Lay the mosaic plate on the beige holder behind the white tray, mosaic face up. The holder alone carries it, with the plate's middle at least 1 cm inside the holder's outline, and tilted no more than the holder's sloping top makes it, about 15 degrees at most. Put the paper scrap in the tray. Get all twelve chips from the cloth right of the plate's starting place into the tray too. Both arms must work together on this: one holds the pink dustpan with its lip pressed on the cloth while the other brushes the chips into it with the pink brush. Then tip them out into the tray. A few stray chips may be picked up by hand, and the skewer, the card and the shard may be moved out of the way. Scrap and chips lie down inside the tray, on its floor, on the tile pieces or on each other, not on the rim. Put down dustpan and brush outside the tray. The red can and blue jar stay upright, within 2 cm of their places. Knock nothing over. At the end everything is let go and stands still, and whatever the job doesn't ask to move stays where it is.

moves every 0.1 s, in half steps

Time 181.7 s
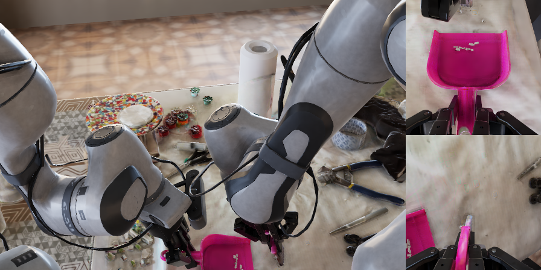C539 R537712419534594499593466485011e566556366 L494714413538592500504498400027e416566368

R501514504 L518496512
R501512504 L516496510
R503512505 L513496507
R503512503 L509498504
R503512503 L504500501
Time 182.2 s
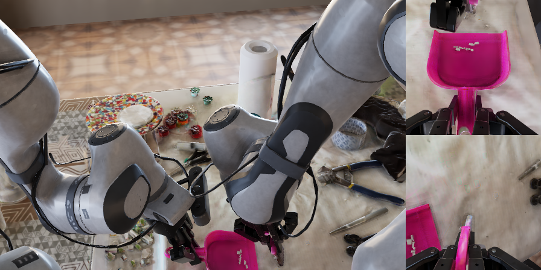C539 R537713419534594499593466485011e566557368 L496714415540592501505499400027e417566369

R502508502
R500506502
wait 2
R500504498
R500504498
R500504498
R500504498
hold
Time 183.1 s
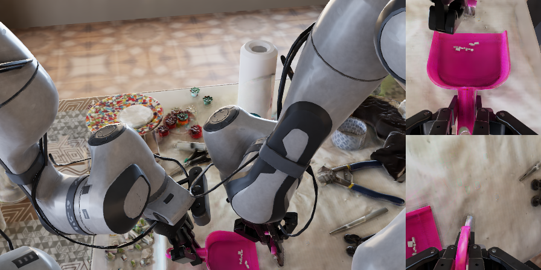C539 R537713420534594499593466486011e566557369 L496714415540591501505498400027e416567370

hold
hold
R498504498502500500490
R496504499
R490504500 L496502501
